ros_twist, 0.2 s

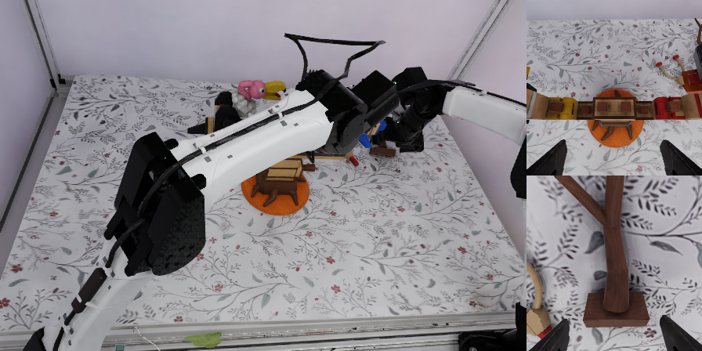R 510 -293 48, 30 -5 -95, -17 -99 0, 84. L 357 14 224, 69 1 -72, 0 -100 -1, 85. Camera -122 206 699, 62 -18 -77, -10 -98 15

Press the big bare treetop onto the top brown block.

right_twist: {linear: {x: 0.007, y: -0.001, z: -0.024}, angular: {x: 0.00, y: 0.00, z: 0.00}}
right_gripper: {position: 0.085}
left_twist: {linear: {x: 0.000, y: 0.000, z: 0.000}, angular: {x: 0.00, y: 0.00, z: 0.00}}
left_gripper: {position: 0.085}
